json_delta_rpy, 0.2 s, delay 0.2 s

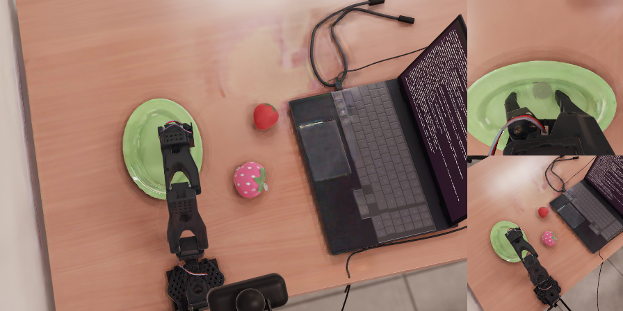R 246 -31 16, 4 0 -100, -96 28 -4, 49. Camera -308 6 1423, 35 -10 -93, -27 -96 0

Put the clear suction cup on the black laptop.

{"arm": {"position": {"x": 0.7, "y": -0.1, "z": 0.5}, "rotation": {"roll": 0.0, "pitch": -0.2, "yaw": 0.0}, "grip": 0.40}}
